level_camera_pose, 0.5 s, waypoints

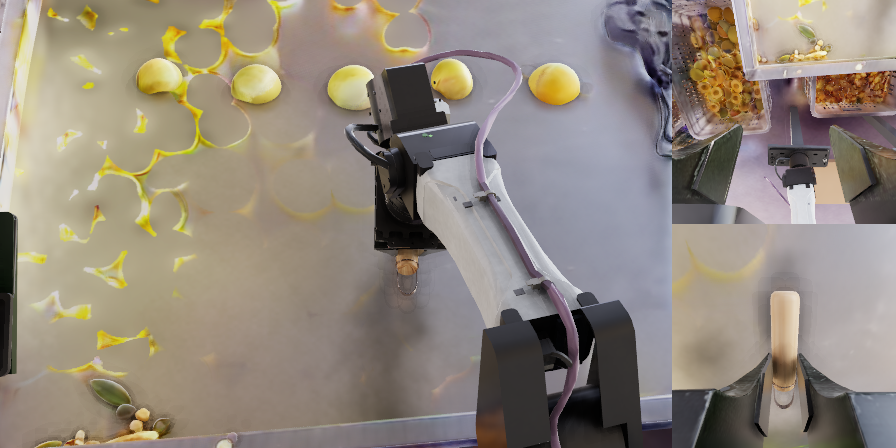R 91 811 540, 3 90 44, 100 -2 -2, 23. L -260 553 274, -2 90 44, 100 1 3, 87. Camera 852, 1 82 57, 100 -2 0
R523703385503590544600498498023 L435638319498590544600501503087

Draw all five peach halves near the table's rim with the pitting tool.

R527694384482584551591494541000
